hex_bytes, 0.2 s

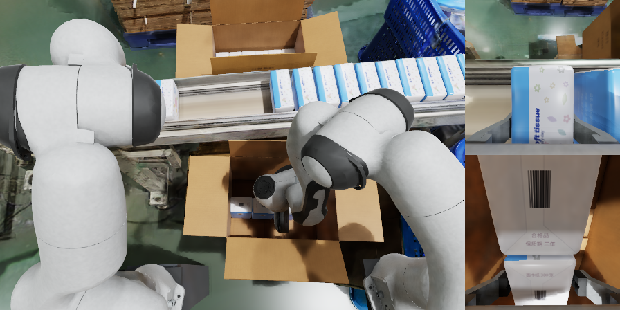R 163 1126 213, 34 94 -2, 3 1 100, 69. L -390 861 510, 5 100 0, 100 -5 2, 48. Camera 906, -3 94 35, 100 3 0

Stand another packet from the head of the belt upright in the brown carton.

7B57F56B180280880021B7FF8027728008008006D6
